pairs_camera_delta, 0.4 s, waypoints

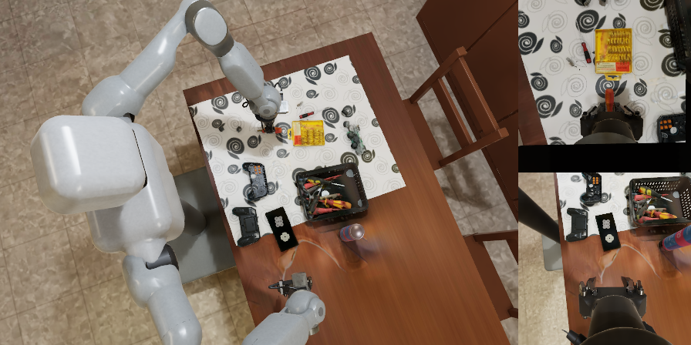R 115 368 1283, -4 2 100, 98 -17 4, 70. L 50 -171 1505, 12 22 97, 5 97 -22, 23. Camera 1454, 0 -22 -98

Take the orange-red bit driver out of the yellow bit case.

R: position x=+0 y=+0 z=+0 rotation rx=+0.0 ry=+0.0 rz=+0.1 grip=+1 | L: position x=+0 y=+0 z=+4 rotation rx=+0.1 ry=-0.2 rz=+0.0 grip=-9
